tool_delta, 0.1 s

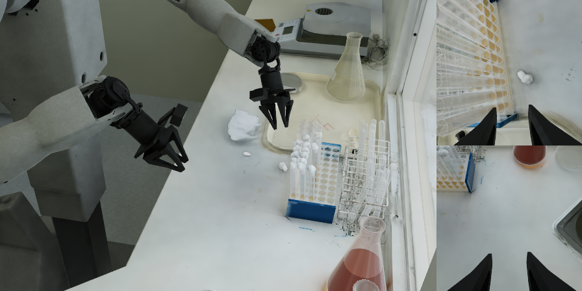R -81 751 929, 70 70 -16, -22 0 -98, 33. L 172 870 1246, 19 79 -58, -82 45 34, 31. Base. Camera 994, 0 60 80, 100 0 0

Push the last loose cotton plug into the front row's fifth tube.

R500500500500500500501 L494507506501503484501 B500500500
